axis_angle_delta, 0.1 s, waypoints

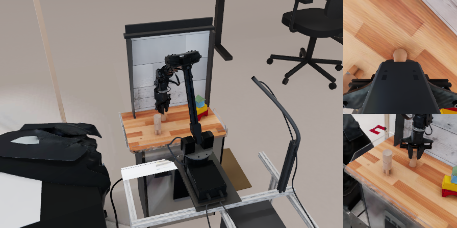R 336 23 51, -1 0 -100, 62 -79 -1, 19. Camera -748 310 839, 78 -23 -59, -28 -96 0

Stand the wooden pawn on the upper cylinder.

position: -0.8 0.5 7.0; rotation: 0.90 0.05 0.43 0.3; gripper: 0.9
